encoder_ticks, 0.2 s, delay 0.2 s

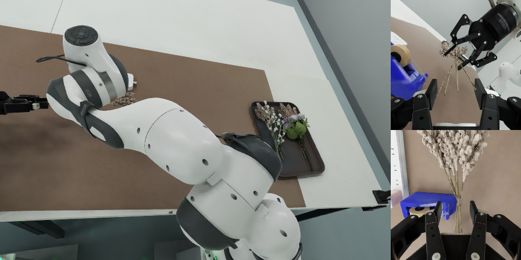R joints 86 34 -46 -90 21 122 120, 480 122 124, 17 3 -99, -98 -12 -17, 51. L joints 17 15 -6 -139 -82 87 114, 460 259 126, 11 -99 0, -76 -8 64, 56. Camera -36 -5 851, 49 -27 -82, -8 -96 27
3024,2433,1525,1022,2282,3440,3418,51,2246,2216,1978,469,1120,3037,3340,56

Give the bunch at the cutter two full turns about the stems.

3154,2398,1443,885,2194,3608,3495,51,2236,2215,1988,470,1124,3038,2688,40
